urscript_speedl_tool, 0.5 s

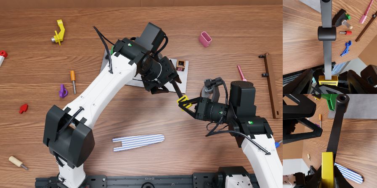R 138 737 217, -81 47 34, 53 84 12, 11. L 101 719 280, 64 76 -12, 73 -54 41, 46. Camera 912, 0 95 33, 100 0 0

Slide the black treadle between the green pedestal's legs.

speedl(in_tool([0.000, 0.000, 0.000, 0.00, 0.00, 0.00]), a=5) # right
rq_move(255) # right
speedl(in_tool([0.001, 0.001, -0.012, 0.00, 0.00, 0.01]), a=5) # left
rq_move(127) # left
